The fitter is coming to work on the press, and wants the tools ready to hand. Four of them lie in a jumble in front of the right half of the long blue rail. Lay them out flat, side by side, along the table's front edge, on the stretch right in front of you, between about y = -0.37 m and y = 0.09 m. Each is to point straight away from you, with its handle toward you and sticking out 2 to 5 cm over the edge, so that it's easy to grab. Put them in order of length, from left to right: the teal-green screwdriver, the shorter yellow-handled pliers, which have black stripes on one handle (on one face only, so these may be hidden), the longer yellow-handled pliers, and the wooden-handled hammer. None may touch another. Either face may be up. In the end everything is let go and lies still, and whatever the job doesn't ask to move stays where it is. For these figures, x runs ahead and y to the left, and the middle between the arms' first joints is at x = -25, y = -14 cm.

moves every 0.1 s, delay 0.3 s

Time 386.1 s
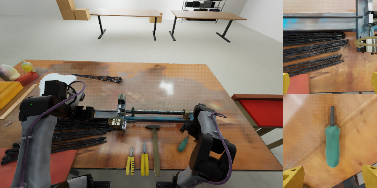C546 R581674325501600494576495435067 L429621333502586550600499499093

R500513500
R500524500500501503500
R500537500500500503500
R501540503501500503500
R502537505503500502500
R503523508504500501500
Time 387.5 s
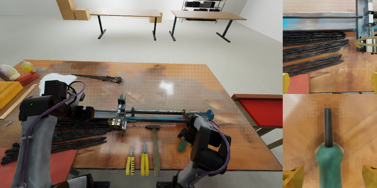C546 R582695324499600491575495434067 L429621333502586550600499499093

R497510502
R496511501
R497509502
R497505502502500502500
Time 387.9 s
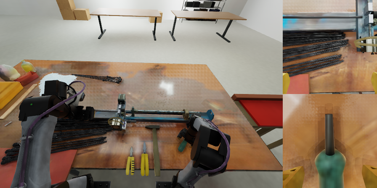C546 R582697324500600492575495434067 L429621333502586550600499499093

R497503503502500502500
R497502502502500502500
R497502502
R497502502
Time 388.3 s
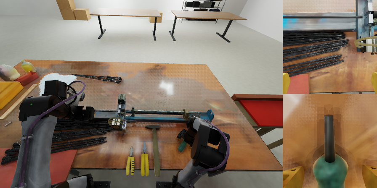C546 R582699324499600492575495434067 L429621333502586550600499499093

R497502502
R497502502
R497502502
R496502501
R497502501
R497501501
R496502501
R496502501
R496502501
R496502501
R496502501
R497502501
R497502501
R496502501
R496501501501500502495
R496502501501500502495
R497501501501500502490
R499501501501500501490
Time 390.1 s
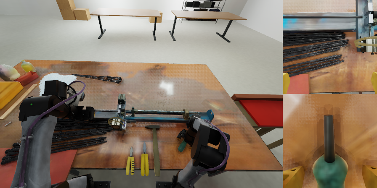C546 R582699324499600492575496434065 L429621333502586550600499499093

R499501500500500500490
R500501499500500500490
R500501499500500500490
R499501499499500500490
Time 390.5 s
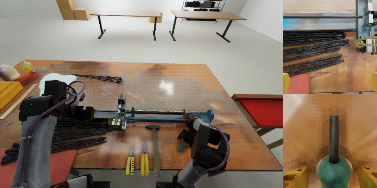C546 R581699325497600494575498434051 L429621333502586550600499499093

R499501498499500500490
R499501498499500500490
R499501498499500500490
R499501498499500501490
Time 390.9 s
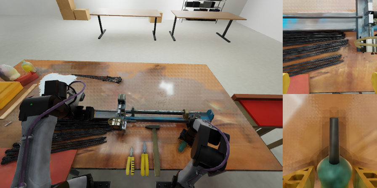C546 R581699325498600494575498434035 L429621333502586550600499499093

R499501498499500501495
R498501498499500501495
R498501498499500501495
R499501498499500501505
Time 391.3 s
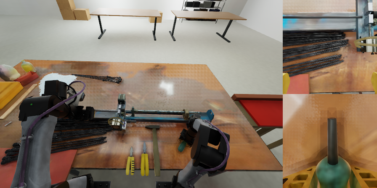C546 R581699325498600494575498434032 L429621333502586550600499499093

R499501498
R499501498
R499501498
R499501498
R499501498
R499501498
R499501498
R499501498
R499501498
R499501498
R499501498
R499487494
R499474491
R491455484499499500500
R483436481500497499500
R471439485503494498500
R462452488503492498500
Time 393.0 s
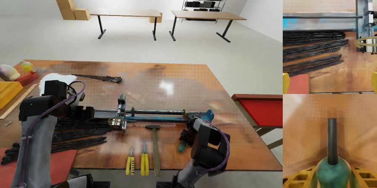C546 R581698322496599491575497434033 L429621333502586550600499499093

R454470486500492499500
R464482486498496500500
R465488484498498500500
R463489486500498499500
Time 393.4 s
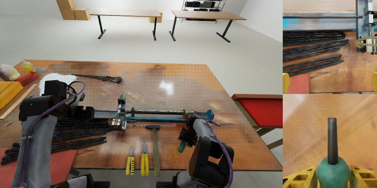C546 R572684320499600495581498442033 L429621333502586550600499499093

R456489486502496499500
R464488490502498499500
R466489490502499499500
R464490490502499499500
